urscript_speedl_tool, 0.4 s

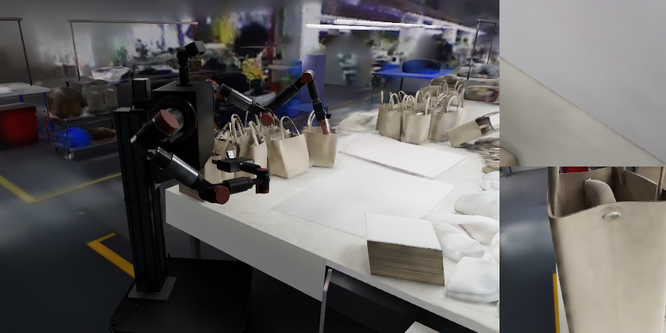R -136 570 1645, -65 10 75, 76 11 65, 70. L 387 482 1873, 31 95 -5, -12 -2 -99, 70. Camera 821, 0 34 94, 100 0 0

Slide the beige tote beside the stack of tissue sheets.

speedl(in_tool([0.003, -0.020, 0.057, -0.02, -0.02, 0.04]), a=5) # right
rq_move(86) # right
speedl(in_tool([0.000, 0.000, 0.000, 0.00, 0.00, 0.00]), a=5) # left
rq_move(0) # left
